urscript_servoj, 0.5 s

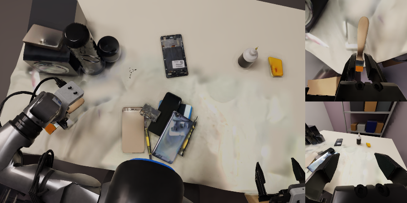R joints 12 -15 -73 -40 24 49 79, 163 -280 197, 90 34 -26, 34 -94 -4, 82. L joints -22 91 -12 -21 -61 88 -20, 172 288 74, -1 2 -100, -49 -87 -2, 19. Camera 102 9 965, 18 4 -98, 23 -97 0
servoj([0.2159, -0.2623, -1.2706, -0.6975, 0.4140, 0.8484, 1.3798]) # right
rq_move(0) # right
servoj([-0.3767, 1.5808, -0.2135, -0.3669, -1.0656, 1.5402, -0.3526]) # left
rq_move(196) # left

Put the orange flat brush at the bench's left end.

servoj([-0.2132, 1.3424, 0.0710, 0.0643, -1.1818, 1.5420, 0.0278]) # left
rq_move(255) # left
